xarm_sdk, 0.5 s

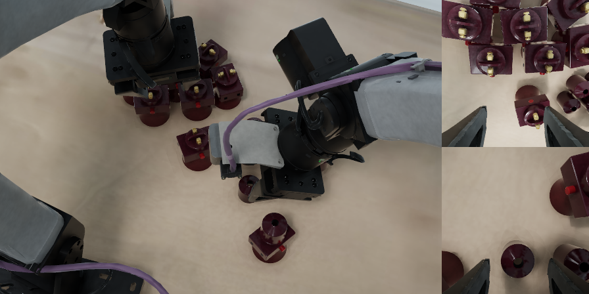R 187 35 50, -11 46 -88, 94 34 6, 44. L 251 170 113, 11 -6 -99, 39 -92 10, 45. Camera -117 2 711, 45 12 -89, 25 -97 0
right.set_servo_cartesian([186.5, 35.0, 49.8, 175.9, -28.3, 112.0])
right.set_gripper_position(413)
left.set_servo_cartesian([251.4, 169.6, 112.9, 174.0, -4.5, 23.4])
left.set_gripper_position(427)

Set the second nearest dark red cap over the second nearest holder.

right.set_servo_cartesian([189.0, 33.6, 24.8, 180.7, -26.6, 109.5])
right.set_gripper_position(418)
left.set_servo_cartesian([251.4, 169.5, 113.0, 174.0, -4.5, 23.4])
left.set_gripper_position(420)
